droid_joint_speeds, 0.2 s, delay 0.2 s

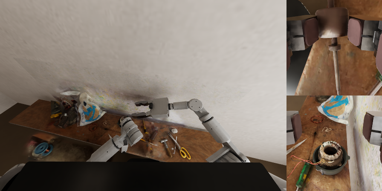R joints 122 -87 57 84 69 -61 129, 517 72 304, 17 91 -38, 98 -19 0, 101. L joints -86 -111 147 -92 21 117 -152, 299 185 36, -5 19 -98, 99 16 -1, 43. Torso joints 233. Base. Camera 62 1 960, 69 0 -73, 0 -100 0

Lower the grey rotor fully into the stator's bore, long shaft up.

[0.00, 0.00, 0.00, 0.00, 0.00, 0.00, 0.00, 0.00, 0.00, -0.05, -0.01, -0.02, 0.04, 0.00, 0.01, 0.57, 0.000, 0.000, 0.000, 0.00]
